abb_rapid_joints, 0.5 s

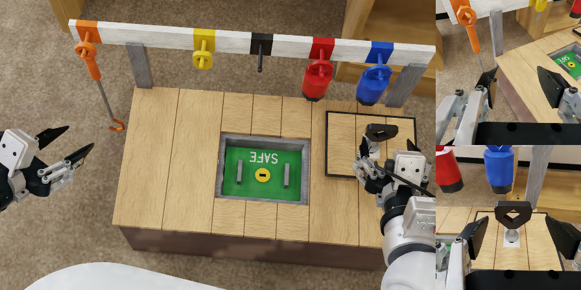R joints 16 33 -96 115 78 25 51, 518 -197 325, 90 12 -42, 14 -99 0, 73. L joints 137 -26 -69 -128 -59 0 -1, 381 287 391, 79 -36 -50, -41 -91 0, 51. Camera 90 -6 1184, 38 9 -92, 22 -97 0
T_ROB_R: MoveAbsJ [15.7,32.8,-96.5,114.7,77.7,25.4,51.5], vmax, fine, tool0;
T_ROB_R: g_MoveTo 72.8;
T_ROB_L: MoveAbsJ [137.0,-25.6,-69.0,-128.3,-58.7,-0.1,-1.2], vmax, fine, tool0;
T_ROB_L: g_MoveTo 51.3;

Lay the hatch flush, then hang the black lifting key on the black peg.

T_ROB_R: MoveAbsJ [13.9,36.0,-93.5,109.7,79.9,24.7,49.5], vmax, fine, tool0;
T_ROB_R: g_MoveTo 73.8;
T_ROB_L: g_MoveTo 51.9;
